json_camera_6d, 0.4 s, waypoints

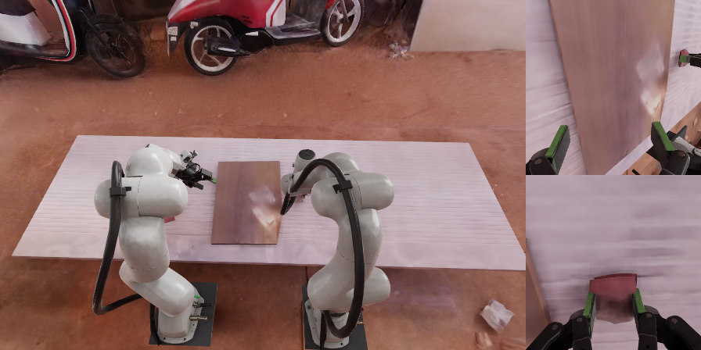R 187 106 1409, 1 56 83, 100 -1 -1, 44. L -259 48 1323, 64 43 64, 77 -34 -55, 90. Camera 1254, 0 -56 -83
{"right": {"position": [0.187, 0.106, 1.409], "rotation": [-0.006, -0.827, 0.562, 1.000, -0.011, -0.005], "gripper": 0.044}, "left": {"position": [-0.259, 0.048, 1.323], "rotation": [0.021, -0.838, 0.545, 0.768, -0.335, -0.546], "gripper": 0.090}}

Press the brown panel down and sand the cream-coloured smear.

{"right": {"position": [0.189, 0.114, 1.418], "rotation": [-0.018, -0.825, 0.565, 1.000, -0.013, 0.013], "gripper": 0.005}, "left": {"position": [-0.256, 0.053, 1.302], "rotation": [0.030, -0.829, 0.559, 0.757, -0.347, -0.554], "gripper": 0.091}}
